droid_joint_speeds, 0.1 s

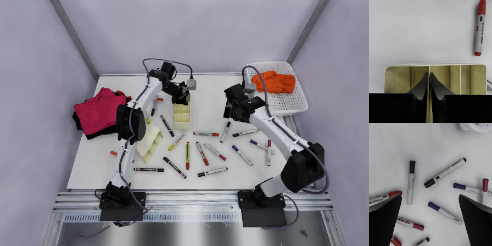R joints 25 86 74 -52 31 34, 333 -226 183, 57 -29 -76, -33 -94 11, 84. L joints -21 139 130 -61 46 60, 459 19 119, -2 -76 -65, -100 0 3, 2. Camera -160 16 970, 51 1 -86, 0 -100 -2

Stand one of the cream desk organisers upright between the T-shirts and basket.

[0.12, -0.03, -0.05, 0.08, 0.10, -0.01, 0.00, 0.01, -0.01, -0.16, 0.13, 0.00, 0.03, 1.00]
